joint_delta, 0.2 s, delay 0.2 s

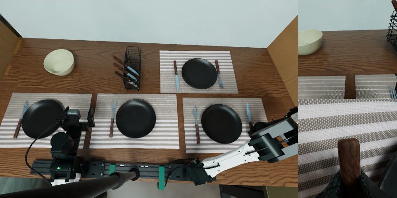R joints -60 135 107 -80 -4 116, 190 -572 38, -8 31 -95, -3 95 31, 15. L joints 1 3 2 -8 -1 3, 242 258 171, 98 5 -17, 4 -100 -7, 92. Camera 22 -50 861, 38 0 -92, 3 -100 1

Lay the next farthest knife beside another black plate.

R498524504500500492485
